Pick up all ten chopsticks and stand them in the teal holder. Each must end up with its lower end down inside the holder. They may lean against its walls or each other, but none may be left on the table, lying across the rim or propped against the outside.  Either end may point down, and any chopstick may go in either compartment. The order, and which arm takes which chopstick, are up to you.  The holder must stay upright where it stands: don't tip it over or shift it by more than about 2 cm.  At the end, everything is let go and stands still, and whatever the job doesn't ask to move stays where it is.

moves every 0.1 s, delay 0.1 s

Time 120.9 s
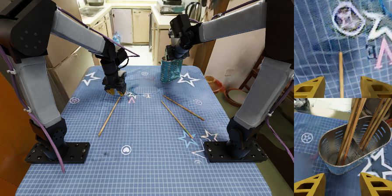C540 R533572416491564576598491519036 L465605380507599511598496479037

R492531459479493498500
R493532460479494498500
R494535457478494497500
R494537455477494497500
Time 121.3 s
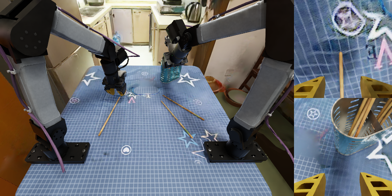C540 R530579407488575565596492526036 L465605380507599511598496479037

R496537456477495496500
R497539453475495495500
R498540451474495494500
R499537453475495495500
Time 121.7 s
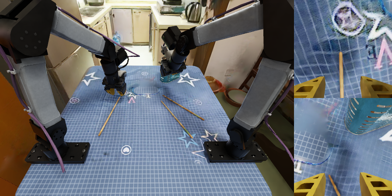C540 R528587398488585551594494533036 L465605380507599511598496479037

R501535449474496494500
R502534447473496494500
R503530449475496494500
R505530447474496492500
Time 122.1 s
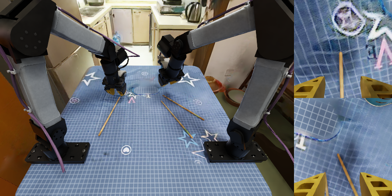C540 R526595387489593535592496539036 L465605380507599511598496479037

R507529444472497491500
R508524451476498492500
R508521454477498493500
R508518457479499494500
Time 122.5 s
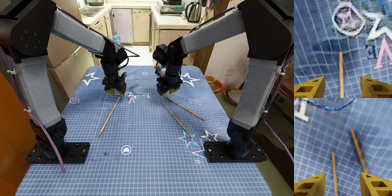C540 R525603376493598517590498544036 L465605380507599511598496479037

R508516463482499494500
R504515473487500497500
R500512483491500499500
R498511489494501501500
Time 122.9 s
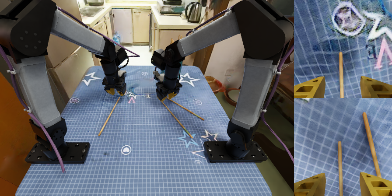C540 R524606372495599510589500546036 L465605380507599511598496479037

R496511492495501502500
R498502496497501502500
R500493499499500501500
R502493497
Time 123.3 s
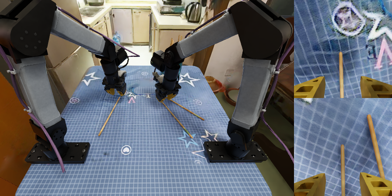C540 R523607372493599511589501546036 L465605380507599511598496479037

R502493496
R501493495
R501493495
R501493495
R501493496
R502493496
R501493496
R500493496
R500493496
R500493497
R500493497
R500493497
R498504497496499499500
R496515497494499496500
R497520496493499495500
R501525493492499494500
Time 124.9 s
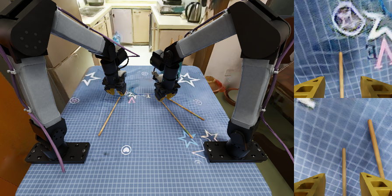C540 R522608373493599511589501546036 L465605380507599511598496479037

R504521490492499494500
R503517491494499495500
R503516491494499495500
R503516491494499495500
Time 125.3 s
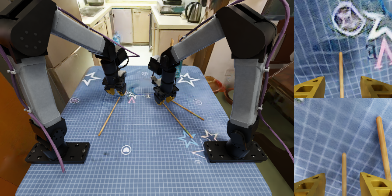C540 R523613372497600506589500546036 L465605380507599511598496479037

R506516491493500495500
R508516490493500495500
R508514491494500496500
R508514490494501496500
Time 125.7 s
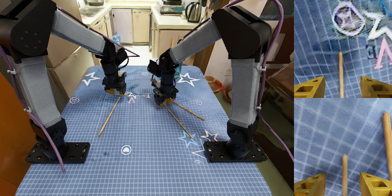C540 R523615372499600504589499546036 L465605380507599511598496479037

R508514490494501496464
R508513490494500496464
R508513491495500496486
R508512491495500496500
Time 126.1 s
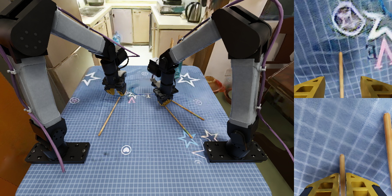C540 R523615372499600504589499546003 L465605380507599511598496479037

R508511491495500496500
R507511492495500497500
R511487497499502497498
R515463502502503497498
R516446515508504498498
R515435530515505500498
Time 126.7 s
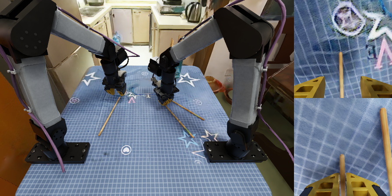C540 R523611372499600505589499546003 L465605380507599511598496479037

R517436542520506501498
R520444546521507500498
R523447549522508499498
R523446552524508500498
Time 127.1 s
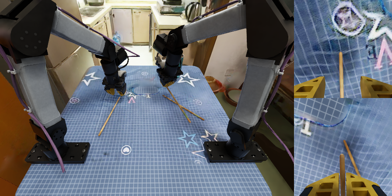C540 R525592385493597525592496539003 L465605380507599511598496479037

R524442554526508500498
R524438557528509501498
R524434560530509502498
R524431560531509502498
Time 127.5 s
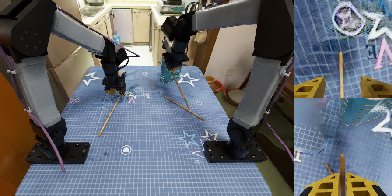C540 R531578400495589545595491529003 L465605380507599511598496479037

R527429558532510502498
R519444542525507501498
R520442541525508501498
R521440546526508500498
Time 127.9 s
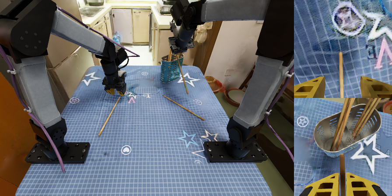C540 R537563414497577564597488519003 L465605380507599511598496479037

R526434556530511501498
R521448546524509500498
R521456545522509499498
R522461546521510497498
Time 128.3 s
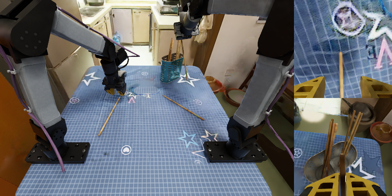C540 R543548426501561579599487509003 L465605380507599511598496479037

R527453551524512498498
R530443552527513499498
R527434549530513501498
R522429546531513502498
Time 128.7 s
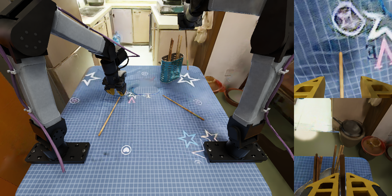C540 R550536438509546588599486498003 L465605380507599511598496479037

R507435540530512505498
R494442535529510508498
R486460527525508510498
R483474521521507510498
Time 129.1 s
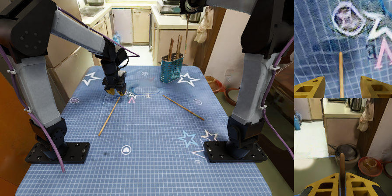C540 R551519449516523596599492486003 L465605380507599511598496479037

R485483514515505509498
R493491510511504507498
R499495507508504506498
R500499506507504505498
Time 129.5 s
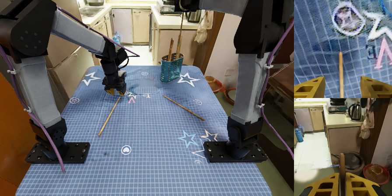C540 R547516452517514598599499483003 L465605380507599511598496479037

R500506506505503503498
R499511505503503503498
R498511505502502502498
R501506502501502501498
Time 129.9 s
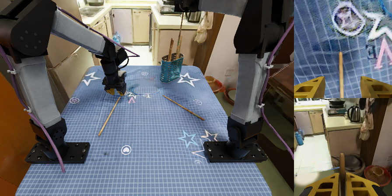C540 R547517452517513598598500482003 L465605380507599511598496479037

R503504500499501500498
R503504499
R503504499
R502503499
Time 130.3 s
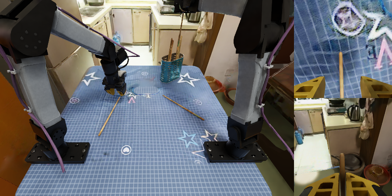C540 R547518452518514597598500482003 L465605380507599511598496479037

R501502499
R501501499
R502501499
R502501499
R502501499
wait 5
R501498499
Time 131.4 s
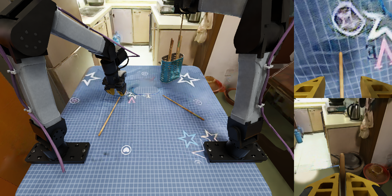C540 R547519452518515597598499482003 L465605380507599511598496479037

R501496499
R501495499
R502495499
R502490497505501502498
R503485494510501504498
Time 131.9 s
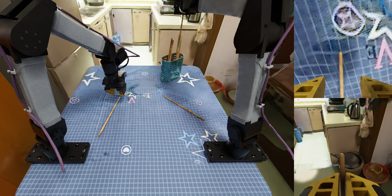C540 R547520452518516597598499482003 L465605380507599511598496479037

R501495492510501504498
R500502492510501504498
R500509493509502504498
R499515495508502504498
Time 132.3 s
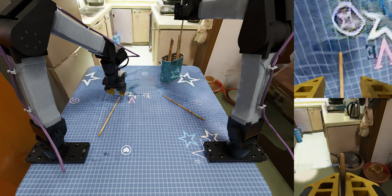C540 R548526451518515597598499482003 L465605380507599511598496479037

R498519496508502504498
R499520497508502504498
R499512497508502504498
R498513499508501504497
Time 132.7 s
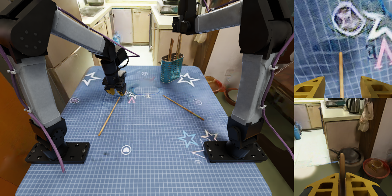C540 R547540449519516597598499481003 L465605380507599511598496479037

R497517500507501504498
R496528501505501503498
R496521503504501502498
R495528504503501502498
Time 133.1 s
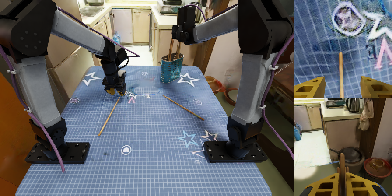C540 R547547448518514597598500481003 L465605380507599511598496479037

R495537504
R496537504501502501498
R496535504
R497525503
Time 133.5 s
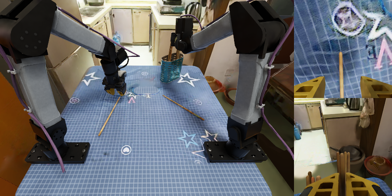C540 R547557447519515597598500481003 L465605380507599511598496479037

R498515502503501502518
R498511503502501501517
R497509504502501501512
R497510504
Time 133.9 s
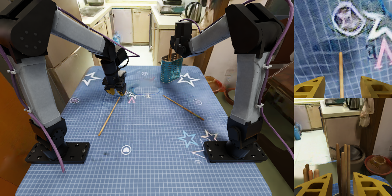C540 R547558447519513597598501481019 L465605380507599511598496479037

R497511504
R498512503
R498513503
R498513503
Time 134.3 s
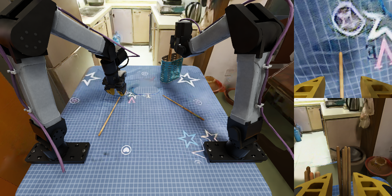C540 R547557447519512598598502481019 L465605380507599511598496479037

R497501494497499497500
R495490484494496495500
R494472479493492493500
R494450478495488492500
R490455478492485491500
R486473479487483489500
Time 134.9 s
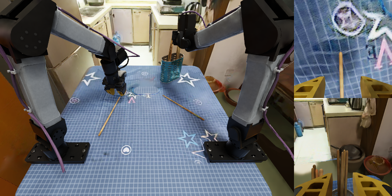C540 R547547440513516598599497488019 L465605380507599511598496479037

R480497479482482488517
R478513477478482487517
R478523475477482488508
R477525473477482489500
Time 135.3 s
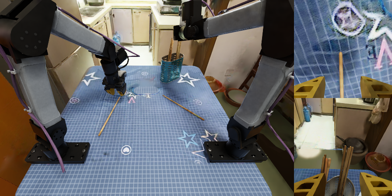C540 R544547434503530595599487501035 L465605380507599511598496479037

R478526471477483490500
R479526470477484491500
R480527470478485492500
R482529471478486492500
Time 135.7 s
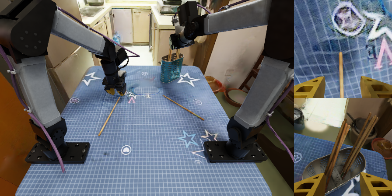C540 R538558426494552585596480520035 L465605380507599511598496479037

R486522477483489494500
R486524478483489494500
R486529477482489493500
R487526481484490494500
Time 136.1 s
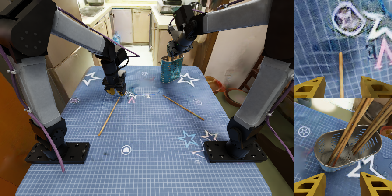C540 R535567416490569572592479533035 L465605380507599511598496479037

R486531479482490494500
R487537477479490493500
R488533479481490493500
R489535476480490493500
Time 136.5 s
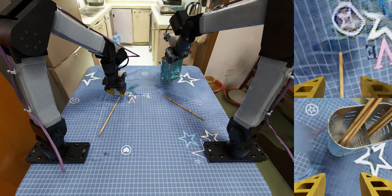C540 R533574411489578561588479542035 L465605380507599511598496479037

R490536472479489492500
R490530477482491494500
R491532473479490493500
R492533470477490492500
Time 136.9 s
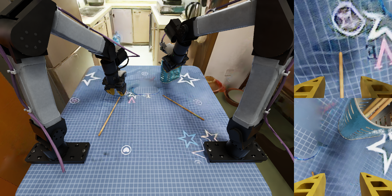C540 R532583403491588547584482551035 L465605380507599511598496479037

R493527475481491493500
R494530469479491493500
R495532465476490492500
R496527471480492493500
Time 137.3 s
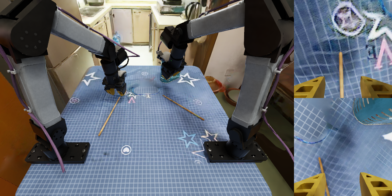C540 R530590396494595531579485559035 L465605380507599511598496479037

R498529468477491492500
R501529464475491492500
R501524469479492493500
R500524470480493494500
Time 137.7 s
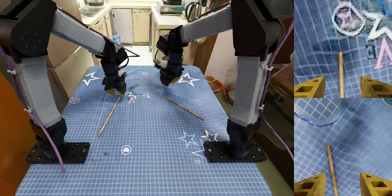C540 R530598390499599515575491566035 L465605380507599511598496479037

R499522472481493495500
R498526479485494497500
R497526485488495498500
R496524490492495499500
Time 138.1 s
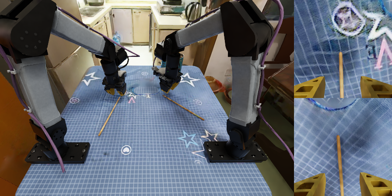C540 R530603385502600504572496570035 L465605380507599511598496479037

R496521491493496500500
R497511497497498500500
R498501502500499501500
R499501501
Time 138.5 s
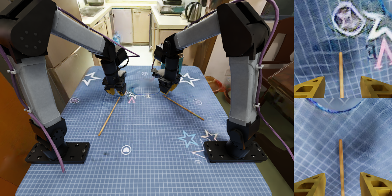C540 R529605385501600504571497570035 L465605380507599511598496479037

hold
R500501498
R501501497
R501501496
R500502496497499499500
R500502496497499499500
R501501496
R501501497
R500501497
R500501498
R500501498
R500501498
R499510499496499499500
R498519501495499497500
R499524500493499496500
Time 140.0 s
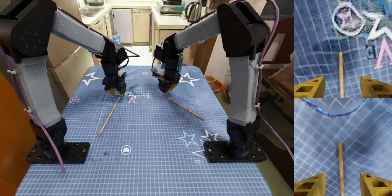C540 R528606386500600505571496570035 L465605380507599511598496479037

R499528499492499496500
R501524498493500496500
R500520498494499497500
R500517498495499497500
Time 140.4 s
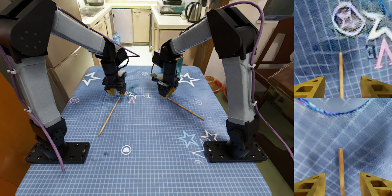C540 R529612385504600499571498571035 L465605380507599511598496479037

R500516498495499497500
R501516497494500497500
R502516497494500497500
R503516494494500497500
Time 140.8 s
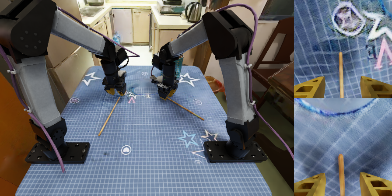C540 R529615385505600497571498571035 L465605380507599511598496479037

R505518491493499496500
R505517491494499497500
R505515492494499497500
R505515491494500497464
R504515491494500497464
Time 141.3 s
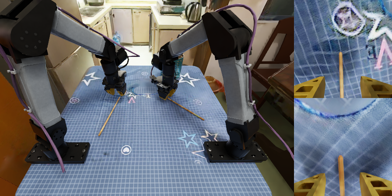C540 R528615385505600497571498571014 L465605380507599511598496479037

R505514492495499497486
R505513492495499497500
R505512493495500497500
R505511493496500497500
R509488496499502497498
R513464499501504497498
R513447510507506500498
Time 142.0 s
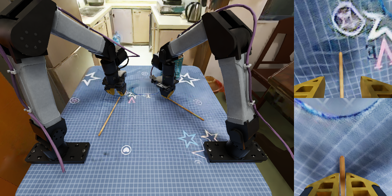C540 R528614385505600497571499571003 L465605380507599511598496479037

R513434522513509503498
R513431533518511506498
R515437536519512506498
R517442536519512506498
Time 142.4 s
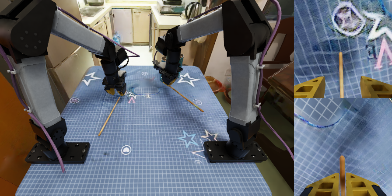C540 R530596393498599513576493565003 L465605380507599511598496479037

R517444538520512507498
R517441541522512508498
R517437546524512509498
R517433549526511510498
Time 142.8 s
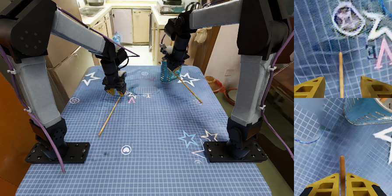C540 R534581403493595530583489555003 L465605380507599511598496479037

R518431550527511510498
R520429548528511509498
R522427548529512509498
R523424547530512509498
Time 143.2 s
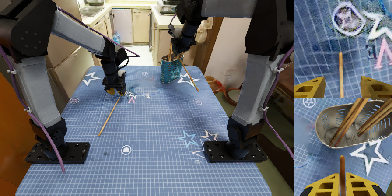C540 R540565416489585551589486543003 L465605380507599511598496479037

R525421546530512510498
R517438534524509507498
R517436533525509508498
R518432534526509508498
